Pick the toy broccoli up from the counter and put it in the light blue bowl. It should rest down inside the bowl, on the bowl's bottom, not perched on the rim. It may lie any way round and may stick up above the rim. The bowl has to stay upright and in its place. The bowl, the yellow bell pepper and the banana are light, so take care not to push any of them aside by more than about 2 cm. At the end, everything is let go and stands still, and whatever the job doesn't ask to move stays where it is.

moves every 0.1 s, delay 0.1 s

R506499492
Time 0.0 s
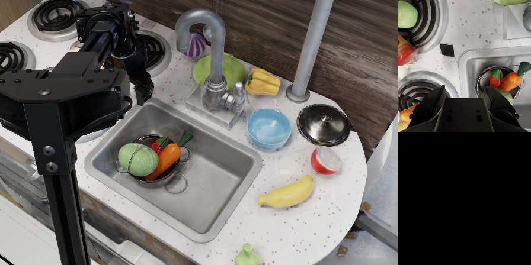C555 R468640366500600508421495561050

R513495485501498499500
R525493467500495499500
R535488456500493499500
R542488448500492499500
R542488446500491499500
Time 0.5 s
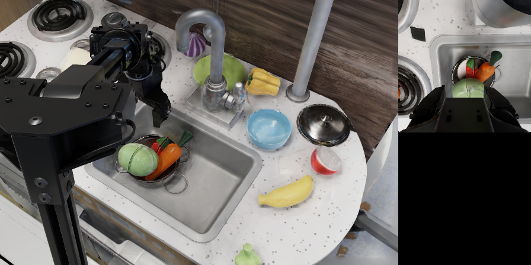C555 R477638351500600504416498554050

R543489445500491499500
R543490446500491499500
R543493445499492500500
R542494445499492499500
R542497446500494499500
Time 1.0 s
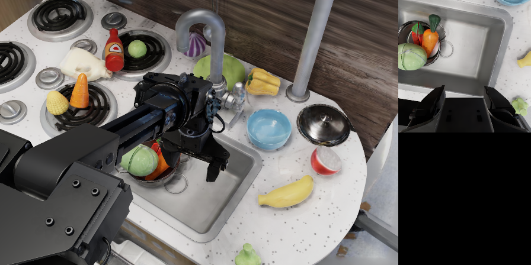C555 R497635324500600501407499536050

R542499447500495499500
R536505454
R530509462500500499500
R518512477
R510513487
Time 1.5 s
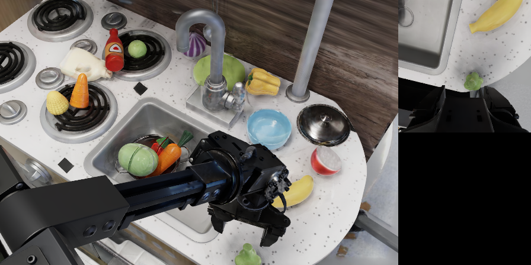C555 R514637302499600501405499531050

R503509494
R502504497
R502501499
R502501499
R501501498
R501501498
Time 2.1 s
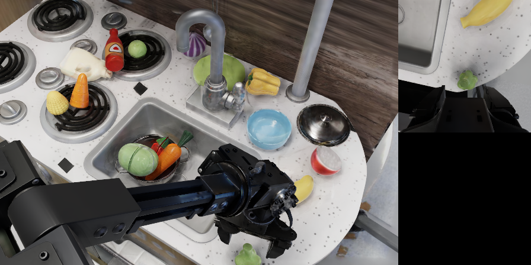C555 R515639300500600502405499531050

hold
hold
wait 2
R500508500
R500517500
R499520499
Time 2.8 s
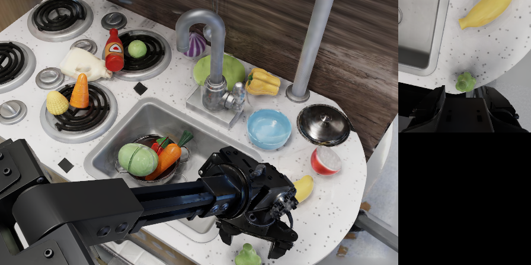C555 R515641300501600502405500531050

R498520499
R498513499
R498508499
R499503500499500500460
R500501500499500500460
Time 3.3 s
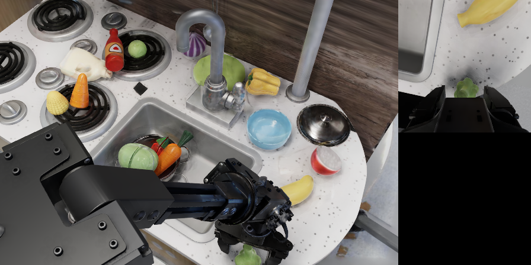C555 R515648300500600502405500531044

R499501500500500500463
R499501501500500500482
R499500501500500500491
R499500501500500500491
R500500500500500500491
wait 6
R500491501
R500482502
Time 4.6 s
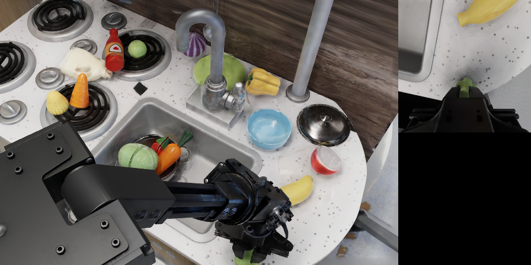C555 R515648299500600501405500530010

R504472521500499500491
R508466539501498499491
R512472558502490498491
R511482563501485499491
R510491566500482500491
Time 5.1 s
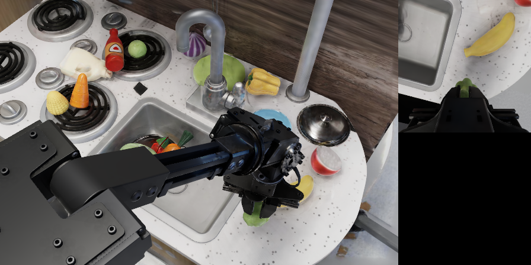C555 R518636315500600501403500523010

R509494566500480500491
R510497565500481500491
R510499563500483500491
R509503553500489500491
R507505543500494500491
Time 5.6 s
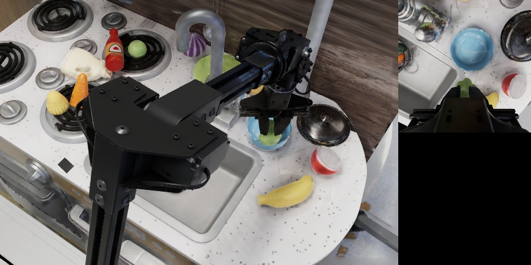C555 R525634346499600502400500496010

R504508526499497500491
R502509514
R499505505
R499501503
R499499502
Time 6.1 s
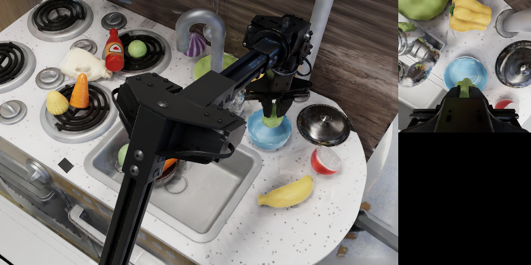C555 R527638355499600501400499492010

R500498501
R500498501
R500498501
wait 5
R500509500
R501518500
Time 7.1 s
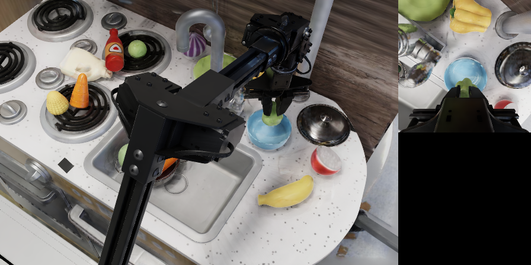C555 R527637355499600501400499491010

R501524499
R500526498
R499520498
R500514498
R500508499500500500520
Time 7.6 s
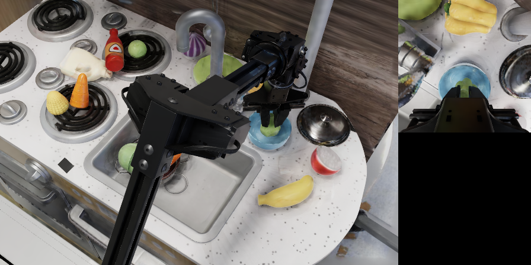C555 R527646356499600502400500491010

R500505499500500500520
R500503499500500500516
R500502500
R500502499
R500502499
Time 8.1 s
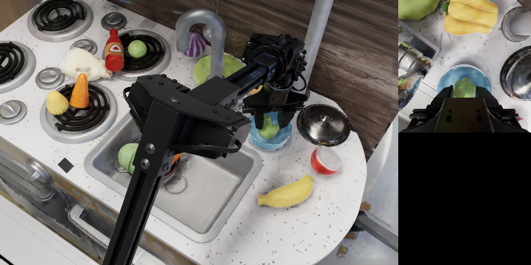C555 R527647356499600502400500491029

hold
hold
hold
R500490499500500500522
R500478498500500500522
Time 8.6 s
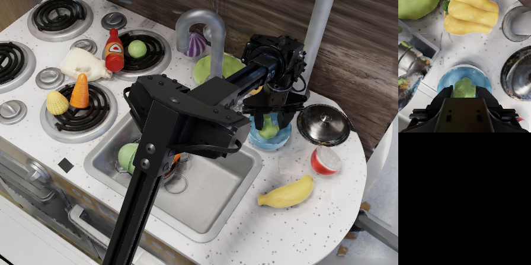C555 R527647355500600502400500491033

R498464491500500500513
R497453485
R497462484
R497478485
R499490490
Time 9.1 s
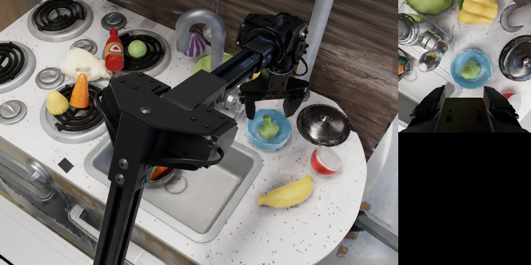C555 R524634351499600501400499490049

R502493496
R502495498
R502496498
R502496498
R502496498
R501496499
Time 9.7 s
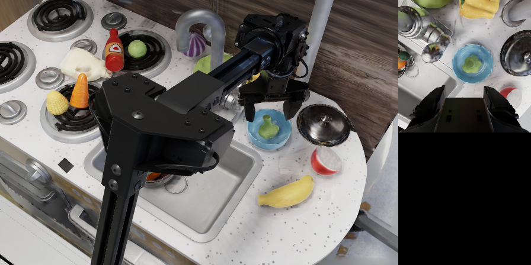C555 R524633349499600501400499490049

hold
hold
hold
hold
hold
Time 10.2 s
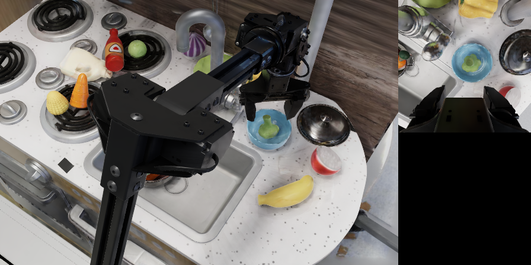C555 R525632349499600501400499490049

hold
hold
hold
hold
hold
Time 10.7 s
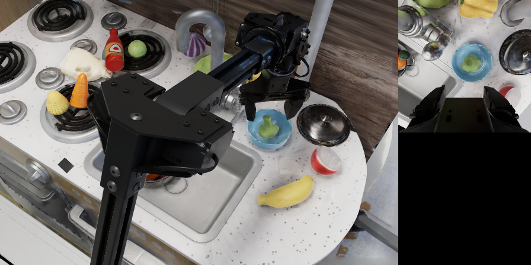C555 R525632349499600501400499490049

hold
hold
hold
hold
hold
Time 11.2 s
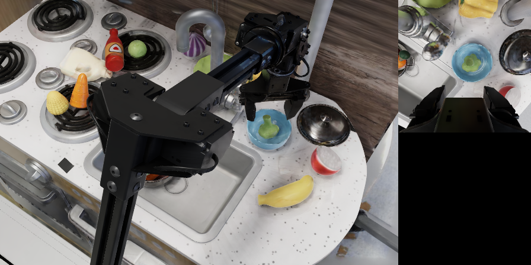C555 R525632349499600501400499490049

done
